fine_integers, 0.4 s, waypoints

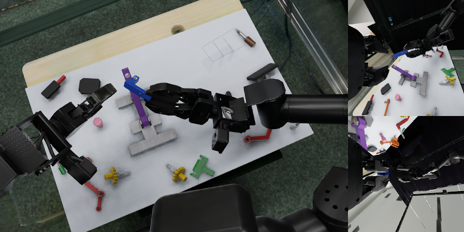R 420 -24 221, 49 84 25, 30 -43 85, 12. L 452 79 253, 41 -72 -56, 0 62 -79, 43. Camera 131 40 1046, 25 -12 -96, -39 -92 1
41994,-2399,22063,9372,16715,24609,1201,45185,7871,25254,-2648,24713,-12020,4272

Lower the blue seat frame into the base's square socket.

41964,-2379,22072,9367,16717,24626,0,44672,5385,24871,-7504,24143,-13364,4357
